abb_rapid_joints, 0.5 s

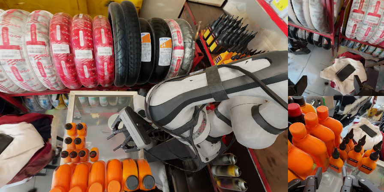R joints 51 -15 26 -158 121 162 -136, 128 -43 347, -2 71 -71, 99 12 9, 42. L joints 4 -63 8 -159 3 123 7, 347 548 569, 46 -2 -89, 1 -100 3, 90. Camera 57 6 876, 33 -40 -86, -46 -86 23
T_ROB_R: MoveAbsJ [51.0,-14.5,26.0,-158.2,120.7,161.8,-135.9], vmax, fine, tool0;
T_ROB_R: g_MoveTo 42.4;
T_ROB_L: MoveAbsJ [3.7,-62.8,7.9,-159.5,2.7,123.3,7.0], vmax, fine, tool0;
T_ROB_L: g_MoveTo 89.5;

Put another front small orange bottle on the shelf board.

T_ROB_R: MoveAbsJ [49.7,-10.2,26.0,-155.0,123.1,161.2,-140.0], vmax, fine, tool0;
T_ROB_R: g_MoveTo 41.9;
T_ROB_L: g_MoveTo 89.6;
